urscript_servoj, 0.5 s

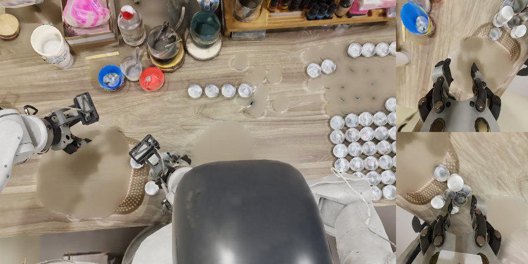R joints -49 -80 3 -99 -61 45 67, 258 117 45, 33 30 -89, 68 -73 1, 42. L joints 83 -20 -67 -103 44 -42 -36, 337 324 102, 19 -40 -89, -91 -41 -1, 43. Camera 139 39 1342, 16 0 -99, -1 -100 0
servoj([-0.8621, -1.3908, 0.0553, -1.7270, -1.0580, 0.7770, 1.1676]) # right
rq_move(165) # right
servoj([1.4446, -0.3503, -1.1626, -1.7995, 0.7692, -0.7361, -0.6354]) # left
rq_move(164) # left

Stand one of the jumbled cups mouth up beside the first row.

servoj([-0.9009, -1.4018, 0.0840, -1.7016, -1.0809, 0.7516, 1.1665]) # right
rq_move(175) # right
rq_move(166) # left
